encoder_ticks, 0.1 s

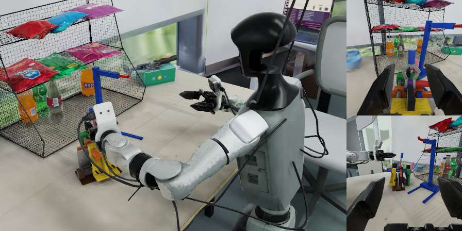R joints -12 -26 -10 1 39 -2 63, 298 -124 152, 55 80 24, 83 -56 -1, 81. L joints -42 69 -37 9 -76 -9 -12, 414 177 193, 89 -46 0, -46 -89 4, 44. Camera -261 819 710, 48 -73 -49, -84 -55 0
1913,1752,1930,2064,2494,2024,2760,81,1573,2837,1624,2154,1188,1940,1914,44

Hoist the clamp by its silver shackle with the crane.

1913,1752,1930,2064,2494,2024,2760,82,1547,2821,1615,2168,1200,1955,1920,34
